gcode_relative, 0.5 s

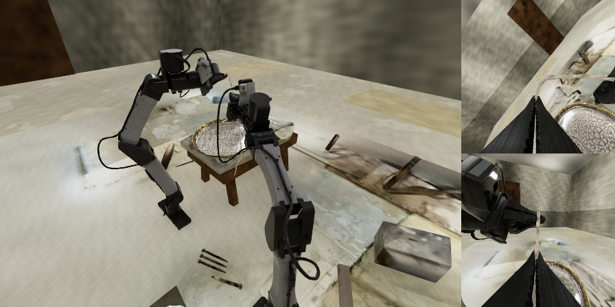R 231 166 563, 26 94 22, 96 -27 0, 2. L 254 233 612, 96 -29 -1, -19 -61 -77, 3. Camera -287 -409 847, 55 62 -56, 74 -67 0

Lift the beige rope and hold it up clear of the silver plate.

T1 G91 G1 X-0.1 Y0.3 Z-0.9 A-0.2 B0.1 C0.0 S0.0
T2 G91 G1 X0.0 Y0.0 Z0.0 A0.0 B0.0 C0.0 S39.7
